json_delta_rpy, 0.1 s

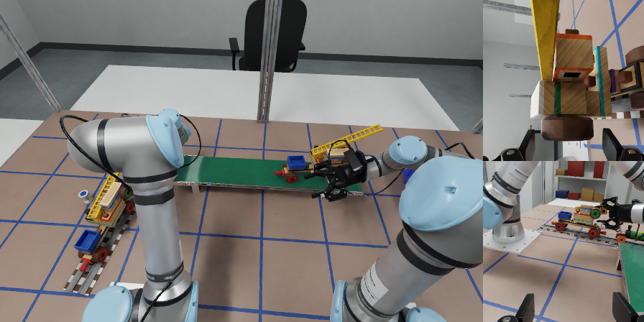R 404 -147 221, -21 93 -31, 97 25 8, 72. L 402 487 146, -84 49 -24, 26 -3 -97, 66. Camera -110 57 897, 67 3 -74, 6 -100 1

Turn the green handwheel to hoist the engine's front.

{"left": {"position": {"x": -0.6, "y": 0.4, "z": -0.3}}}
